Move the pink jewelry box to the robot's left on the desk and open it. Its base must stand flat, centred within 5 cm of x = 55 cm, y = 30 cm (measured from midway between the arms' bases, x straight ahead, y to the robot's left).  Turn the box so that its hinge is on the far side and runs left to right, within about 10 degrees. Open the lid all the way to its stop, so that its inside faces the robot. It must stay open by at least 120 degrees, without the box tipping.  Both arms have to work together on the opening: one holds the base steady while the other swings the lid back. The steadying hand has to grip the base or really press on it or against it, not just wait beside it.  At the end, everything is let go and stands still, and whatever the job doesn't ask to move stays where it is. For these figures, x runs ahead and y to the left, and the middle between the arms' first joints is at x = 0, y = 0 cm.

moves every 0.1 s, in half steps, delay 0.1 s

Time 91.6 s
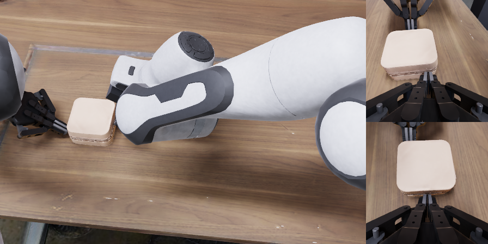C558 R467713382450586508517500599001e562595310 L435714378576564486482500402002e435590315

R486500497 L506528502
R486500497 L506528502
R486500497 L506528502
R486500497 L506528502
R486500497 L506528502
R486500497 L506528502
R486500497 L506528502
R486500497 L506528502
R486500497 L506528502
R486500497 L506528502
R486500497 L506528502
R486500497 L506528502
R486500497 L506528502
R486500497 L506528502
R488496499 L510512499
R492492500 L514494499
R492486500 L514488497
R492480500 L514482497
R492476500 L514476497
R494474498 L514472499
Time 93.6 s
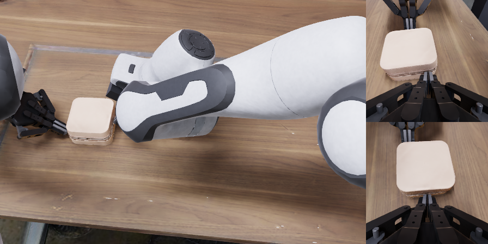C558 R466711383449586509517500599001e563595310 L435714377576564487483500401002e435589314

R496474496 L514470499
R498474492 L514468501
R501476490 L516470501
R503476488 L516472501
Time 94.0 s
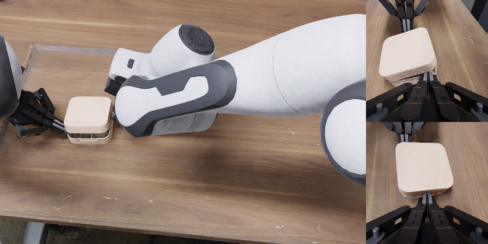C558 R465709384448585509517500599001e563595310 L436712377576564487483501401002e435587313

R503478488 L516478501
R505480488 L516482501
R505484486 L514484501
R505488486 L512486503
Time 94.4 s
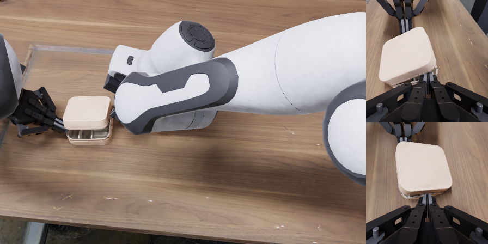C558 R465707385448585509516500599001e563594309 L437711377576564487483501401002e435586313

R505490486 L510486503
R505490486 L510486503
R505490486 L510486503
R503490486 L508488504
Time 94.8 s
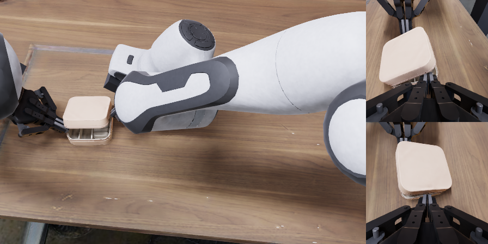C558 R465707385449585508516500599001e563594309 L437710377576564488484500401002e436586312

R503494486 L506492502
R501498486 L504498500
R501500490 L504502500
R500500494 L502504498
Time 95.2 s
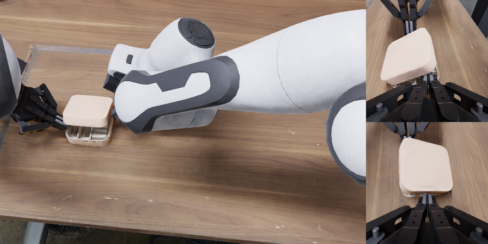C558 R466706383449586507515500599001e563592308 L438708377576564488485500401002e436585311

L500506498
R500500504 L496504500
R502502508 L492502500
R502502508 L490502501
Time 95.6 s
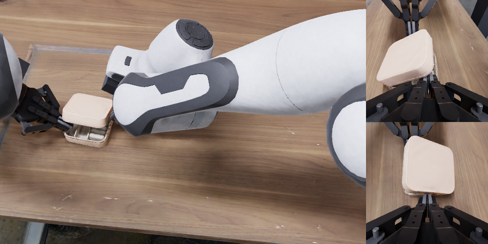C558 R465706382450586507516501599001e563592308 L439709377576564488484500401002e436585311

R502502508 L490502501
R502502508 L490502501
R502502508 L492502500
R502502508 L492502500
R504502508 L492502502
R504504506 L492502502
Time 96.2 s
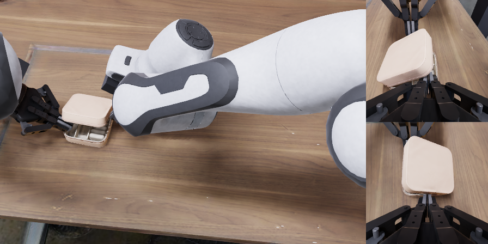C558 R465705382449586508516500599001e563592308 L439709377576564488484500401002e436585311

R504504504 L494502502
R502504502 L494502502
R498500500 L498502502
R496498496 L502502500
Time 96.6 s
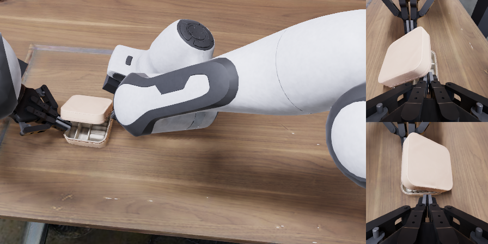C558 R466706383450586508516500599001e563592308 L438709377576564488485499401002e436585311

R496498496 L502506500
R496498498 L502508500
R498500498 L502514500
L502518502
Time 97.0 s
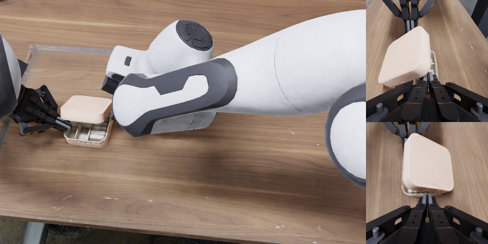C558 R465706382450586508516500599001e563592308 L438709377576564488485499401002e436585312

R514504499500500500514 L502520502
R530508496500500500507 L502522504
R526530498501488516540 L502520506
R518550499504476532540 L501516510
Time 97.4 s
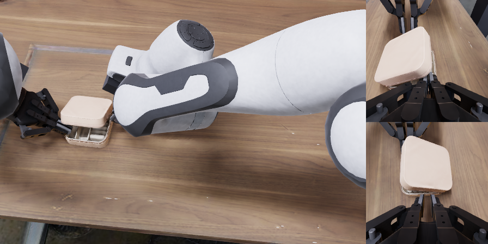C558 R467706383449586508516500599011e566594309 L438711376576564487485498401002e436586312

R503552516505478548540 L501514510
R488546537505484558540 L501514510
R484528539505492548540 L501514510
R478510535504496534540 L501514510
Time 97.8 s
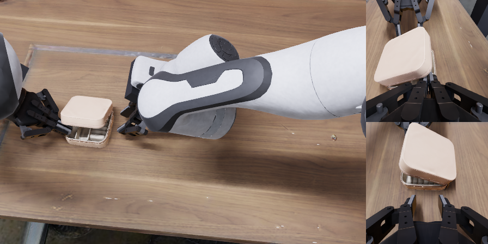C558 R469714383434575503507502600046e577604315 L438711376576564487484499401002e436586312

R478496527505498522539 L501514510
R475484516507496514530 L500514508
R479480511507496510521 L498512506
R486484509506496508512 L498512504
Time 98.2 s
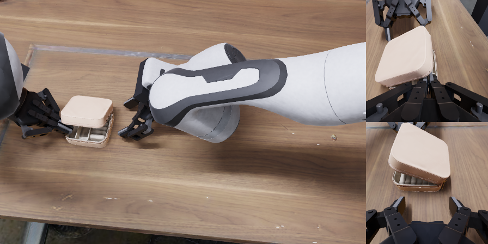C558 R467715386429570504508502600081e582612318 L439711377576564488484500401002e436586313

R494490508504496506500 L496510504
R500500506 L496510502
R504504502 L496508502
R502506500 L496508500
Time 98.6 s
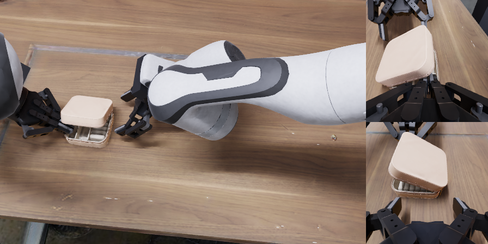C558 R466713387427568505506500600085e583614319 L439712377576563488484500401002e436586313

R500502496 L496508500
R498498496 L496508500
R498496496 L496508500
L496508500
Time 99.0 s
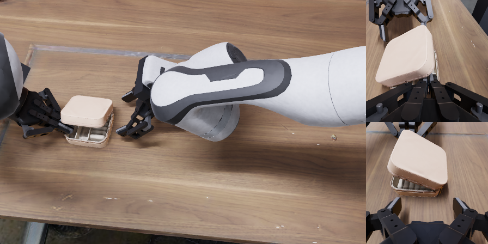C558 R466714387426568504506500600085e584615319 L439712377576563488484500401002e436586313

L496508500
L496508500
L496508500
L496508500
L496508500
L496508500
R488500497500506498500 L496514500
R472500494500510498500 L498520500
R457500492500516498500 L498520500
R447500493500520498500 L498520500
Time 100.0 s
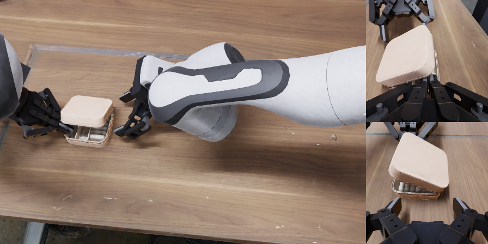C558 R464713386426567505507500600085e582615319 L439712377577563488485500401002e436587313

R460498500500518496500 L496518498
R477496509500514496500 L496518498
R498486526500510496500 L496518496
R504474536500508498500 L496516496
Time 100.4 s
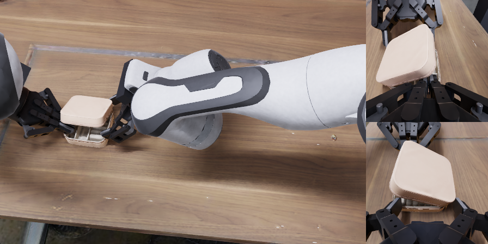C558 R459713386427568509512500599085e578614319 L439712377577563488485500401002e435587313

R506464540500508500485 L496516496
R508458538498506498485 L496516496
R510456535496504498475 L496516496
R512454535496504498484 L496516494
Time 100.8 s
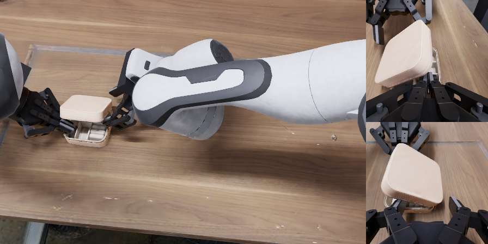C558 R460708391428568511513498599069e577613318 L439713378577563488485500401002e435587313

R514462539496504500480 L494514494
R515472543496504500488 L494514494
R513484545496504500504 L494514492
R511494549494504500508 L494514492
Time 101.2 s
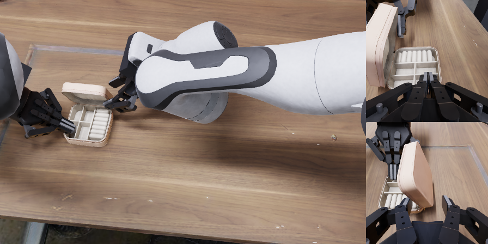C558 R462703397428568511513498599053e577611318 L439713378577563488485500401002e435587313

R505506550496504500521 L494514492
R499516552496504500516 L494514492
R491524547496504502524 L494514492
R486530539496504502515 L494514492
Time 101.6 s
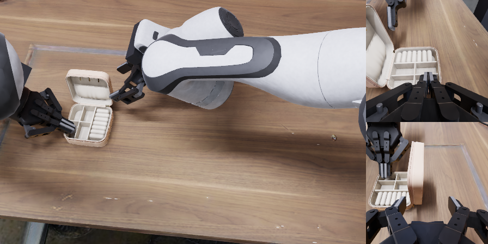C558 R464703403429569511514499599077e577612318 L439713378577563488485500401002e435587313

R499524524498504502508 L494502492
R517516511 L494490492
R544496495 L492472492
R567480484 L490454495
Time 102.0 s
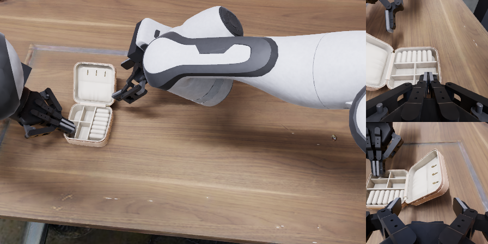C558 R466705406429569511515500599085e578614319 L439713378577563488485500401002e435587313

R584458465 L474432494498500504514
R595442448 L459410492498500502507
R585436441 L437396488496502502540
R572438438 L423388481494502500540
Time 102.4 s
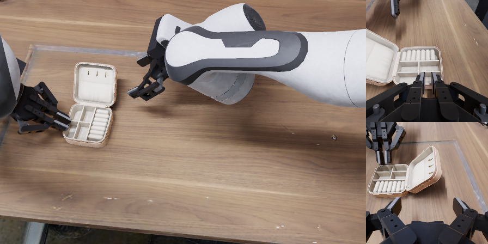C558 R477699404427568511516501599085e587609317 L434708380576565491485503401012e434586312

R551454443 L427400478492502498540
R533468450 L439414478492502498540
R520484461 L467436476490502499540
R510494471 L491452477490504499540
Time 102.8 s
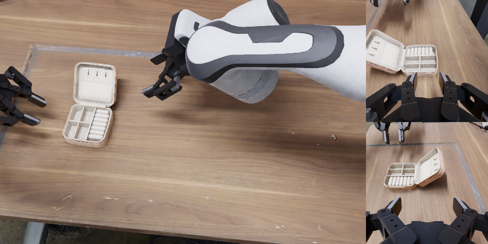C558 R484693399428568510515501599085e594603313 L423699380575565492486504401047e431584309

R505498482 L507462478490504499538
R503498488 L511464477490504499530
R503496490 L511466477490504499521
R504496492 L511466477490504499512
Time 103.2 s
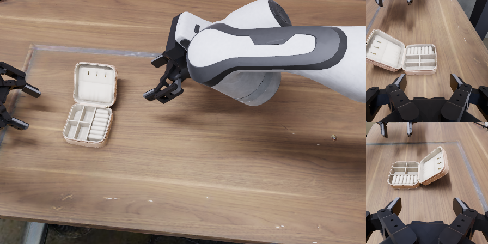C558 R484693397428569510514500599085e595601312 L423698379576565491486503401082e430583309

R504496494 L507468482492502500500
R504496498 L503474488
L502482492
L502492492
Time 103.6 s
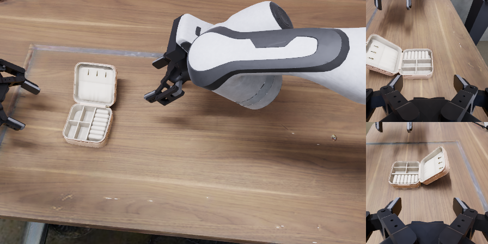C558 R485693396428569511515500599085e595600311 L423694378576564488484499401085e431582308

L502502492
L502508492
L502508496
L502504500
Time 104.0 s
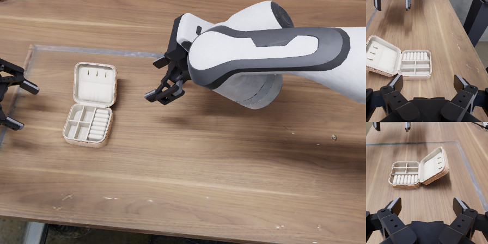C558 R485693396428569511516500599085e595600311 L424694377576564487485498401085e431581307

hold
L498502504
L498502504
L498502504
L498502504
L498500504
hold
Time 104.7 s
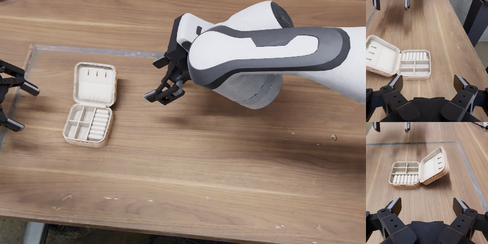C558 R485693396428569511515500599085e595600311 L424694377575564487485499401085e431581307

hold
hold
hold
hold
